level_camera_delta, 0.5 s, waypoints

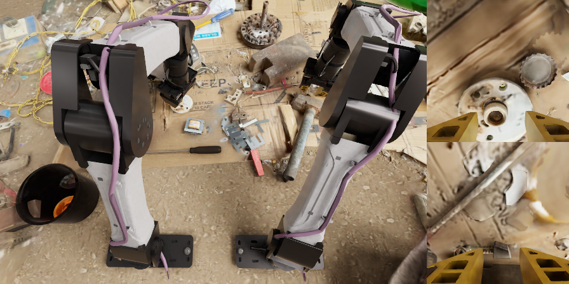R 288 544 399, 0 100 1, 92 0 -40, 30. L -113 539 380, -12 99 9, 50 -2 87, 37. Camera 573, -2 92 39, 100 2 0

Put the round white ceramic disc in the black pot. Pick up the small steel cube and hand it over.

R499516499498498501499 L499512494497501500501
